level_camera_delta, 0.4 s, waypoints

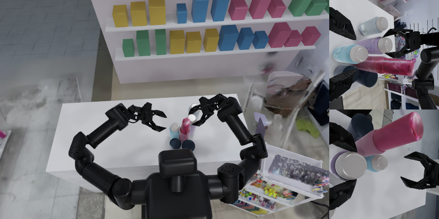R 146 1121 588, -69 71 -16, -23 0 97, 68. L -9 1094 554, 85 52 -4, -4 0 -100, 74. Camera 1302, -2 86 52, 100 2 0

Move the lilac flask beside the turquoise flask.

R486505502500489500460 L500500500500500500501
